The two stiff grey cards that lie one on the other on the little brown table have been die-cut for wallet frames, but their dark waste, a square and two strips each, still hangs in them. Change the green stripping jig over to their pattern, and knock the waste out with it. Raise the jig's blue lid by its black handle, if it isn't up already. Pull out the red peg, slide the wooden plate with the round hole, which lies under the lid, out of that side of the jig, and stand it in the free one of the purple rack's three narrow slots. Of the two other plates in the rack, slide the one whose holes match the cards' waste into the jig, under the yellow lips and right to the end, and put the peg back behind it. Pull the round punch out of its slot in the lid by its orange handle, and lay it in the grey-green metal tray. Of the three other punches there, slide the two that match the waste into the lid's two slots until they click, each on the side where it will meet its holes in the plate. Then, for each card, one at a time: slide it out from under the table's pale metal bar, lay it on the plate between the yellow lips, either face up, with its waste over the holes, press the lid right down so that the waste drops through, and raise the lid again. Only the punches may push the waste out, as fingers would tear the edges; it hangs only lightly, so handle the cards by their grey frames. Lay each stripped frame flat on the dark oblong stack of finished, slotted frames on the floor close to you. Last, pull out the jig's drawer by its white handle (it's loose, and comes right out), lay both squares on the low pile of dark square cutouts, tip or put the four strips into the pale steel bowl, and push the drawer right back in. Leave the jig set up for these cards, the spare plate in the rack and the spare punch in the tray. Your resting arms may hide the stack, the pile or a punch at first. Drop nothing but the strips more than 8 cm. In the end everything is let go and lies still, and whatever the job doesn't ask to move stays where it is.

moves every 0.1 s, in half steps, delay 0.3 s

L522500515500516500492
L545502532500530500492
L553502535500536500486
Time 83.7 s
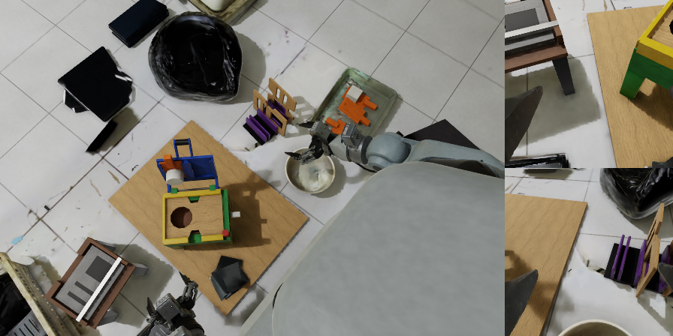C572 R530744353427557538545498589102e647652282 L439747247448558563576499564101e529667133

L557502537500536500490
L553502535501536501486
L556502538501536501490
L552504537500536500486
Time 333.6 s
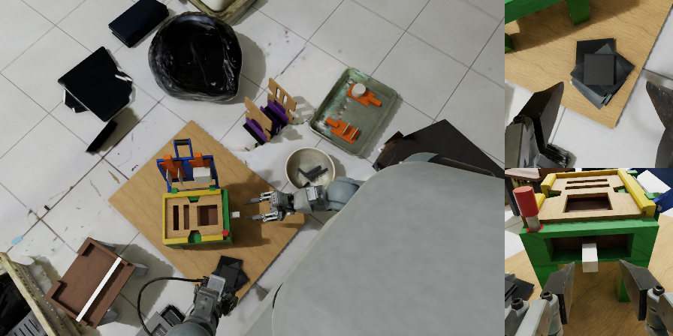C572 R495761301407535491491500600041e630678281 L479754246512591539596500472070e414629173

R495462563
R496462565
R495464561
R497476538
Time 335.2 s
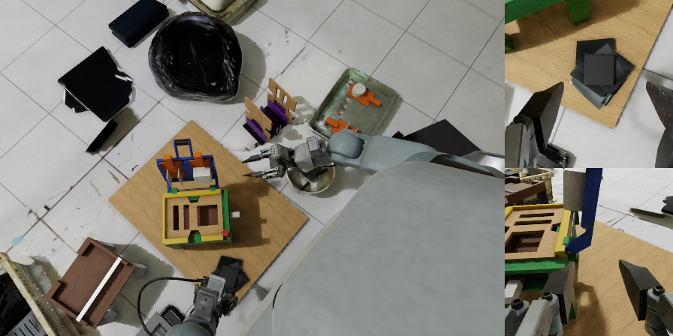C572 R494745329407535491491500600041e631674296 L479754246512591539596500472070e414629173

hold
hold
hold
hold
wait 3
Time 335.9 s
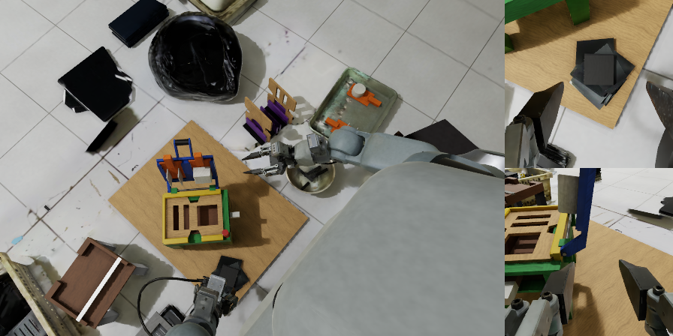C572 R494745330407535491491499600041e631674296 L479754246512591539596500472070e414629173

hold
hold
hold
hold
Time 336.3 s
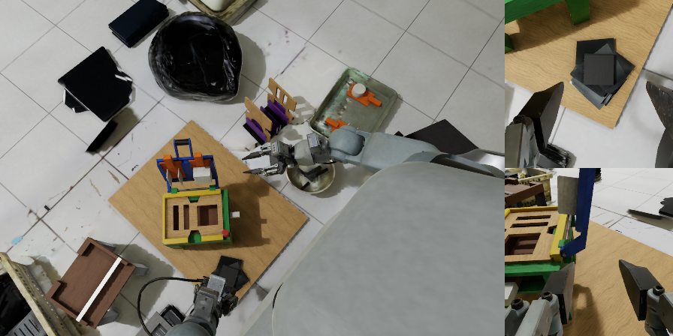C572 R494744330407535491491499600041e631674296 L479754246512591539596500472070e414629173

hold
hold
hold
hold
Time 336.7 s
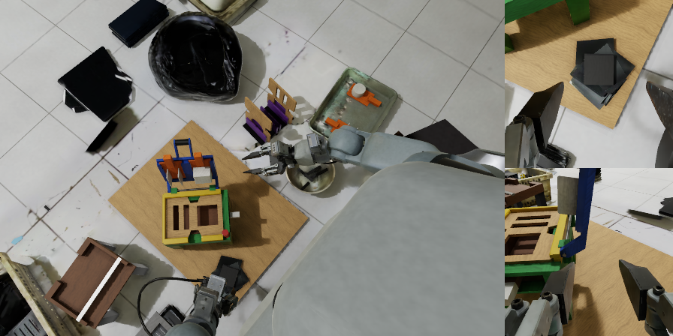C572 R494744330407535491491499600041e631674296 L479754246512591539596500472070e414629173

done
